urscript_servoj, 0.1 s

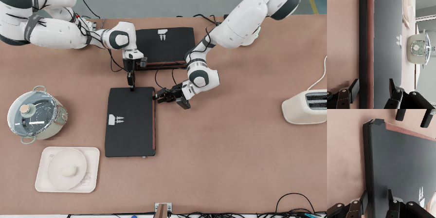R joints -14 58 66 -144 -125 99 49, 354 -165 26, 72 1 -69, 69 1 72, 39. L joints -25 43 -21 -112 -125 145 80, 435 -24 44, 15 -88 -45, 1 -45 89, 57. Camera 854 30 1052, -34 -1 -94, 1 100 -2
servoj([-0.2512, 1.0052, 1.1602, -2.5207, -2.1804, 1.7348, 0.8514]) # right
rq_move(144) # right
servoj([-0.4286, 0.7563, -0.3635, -1.9627, -2.1880, 2.5305, 1.3919]) # left
rq_move(90) # left

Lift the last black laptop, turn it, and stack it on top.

servoj([-0.2502, 1.0019, 1.1564, -2.5195, -2.1840, 1.7314, 0.8485]) # right
rq_move(255) # right
rq_move(91) # left
